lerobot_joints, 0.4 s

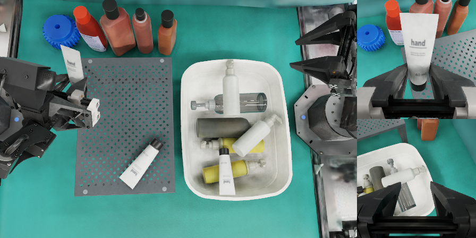R joints -18 -59 48 -3 54 3, 79 -261 276, 27 68 -68, 94 -35 1, 45. L joints -26 -10 35 53 83 -117, 41 176 209, 78 -21 -59, -25 -97 1, 27. Camera -127 -8 691, 18 -5 -98, 0 -100 5
{"right_j1.pos": -18.3, "right_j2.pos": -58.8, "right_j3.pos": 47.8, "right_j4.pos": -2.6, "right_j5.pos": 53.7, "right_j6.pos": 2.7, "right_grip.pos": 69, "left_j1.pos": -25.5, "left_j2.pos": -10.5, "left_j3.pos": 35.1, "left_j4.pos": 52.7, "left_j5.pos": 83.1, "left_j6.pos": -116.7, "left_grip.pos": 42}

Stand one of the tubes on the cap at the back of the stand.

{"right_j1.pos": -18.3, "right_j2.pos": -58.8, "right_j3.pos": 47.8, "right_j4.pos": -2.6, "right_j5.pos": 53.7, "right_j6.pos": 2.7, "right_grip.pos": 69, "left_j1.pos": -21.4, "left_j2.pos": 1.7, "left_j3.pos": 28.4, "left_j4.pos": 66.8, "left_j5.pos": 86.7, "left_j6.pos": -122.0, "left_grip.pos": 0}
